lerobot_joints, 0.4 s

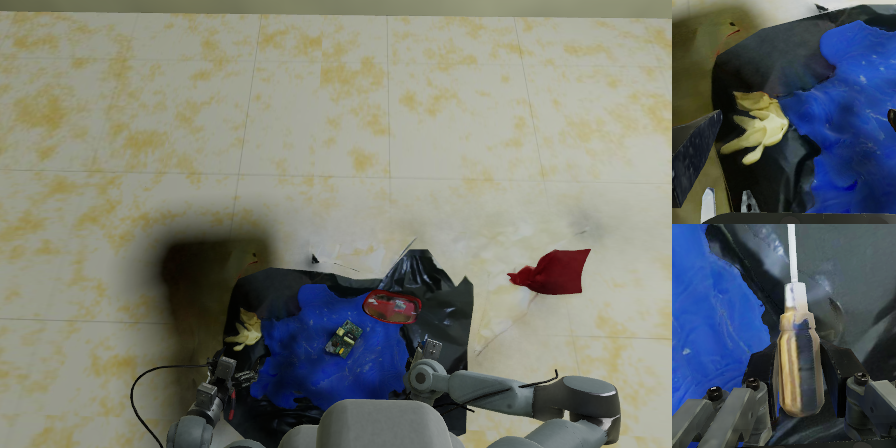R joints -27 43 -65 107 113 10 63, 291 -182 89, 25 -8 -96, -31 -95 0, 27. L joints 118 -61 -49 -114 -23 9 17, 290 341 223, 77 -20 -61, -26 -96 -2, 101. Camera 65 45 1570, 43 3 -90, 3 -100 -2
{"right_j1.pos": -27.2, "right_j2.pos": 43.1, "right_j3.pos": -64.8, "right_j4.pos": 106.5, "right_j5.pos": 113.3, "right_j6.pos": 10.2, "right_j7.pos": 63.0, "right_grip.pos": 27, "left_j1.pos": 118.5, "left_j2.pos": -61.0, "left_j3.pos": -49.3, "left_j4.pos": -114.0, "left_j5.pos": -22.7, "left_j6.pos": 8.8, "left_j7.pos": 17.1, "left_grip.pos": 100}

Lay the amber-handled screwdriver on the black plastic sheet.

{"right_j1.pos": -31.6, "right_j2.pos": 37.7, "right_j3.pos": -63.0, "right_j4.pos": 97.6, "right_j5.pos": 110.1, "right_j6.pos": 3.8, "right_j7.pos": 48.9, "right_grip.pos": 9, "left_j1.pos": 118.5, "left_j2.pos": -61.0, "left_j3.pos": -49.3, "left_j4.pos": -114.0, "left_j5.pos": -22.7, "left_j6.pos": 8.8, "left_j7.pos": 17.1, "left_grip.pos": 100}
